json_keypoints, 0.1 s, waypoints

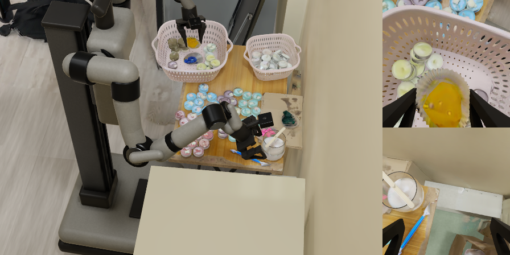R 562 -181 184, 65 17 -74, 26 -97 1, 89. L 260 283 144, 21 -46 -86, -91 -42 0, 52. Base. Camera 559 -1402 1782, -11 61 -78, 98 18 0
{"right": {"points": [484.4, -201.0, 272.5, 548.5, -128.0, 183.3, 576.5, -233.6, 184.0]}, "left": {"points": [234.7, 338.1, 248.2, 227.1, 268.4, 144.3, 293.0, 298.5, 144.5]}, "base": [0.0, 0.0, 0.000]}

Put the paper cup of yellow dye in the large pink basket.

{"right": {"points": [484.7, -202.3, 272.9, 548.5, -128.5, 184.2, 577.0, -233.9, 184.3]}, "left": {"points": [225.6, 343.6, 247.9, 218.2, 274.0, 144.1, 283.5, 303.7, 144.3]}, "base": [0.0, 0.0, 0.001]}
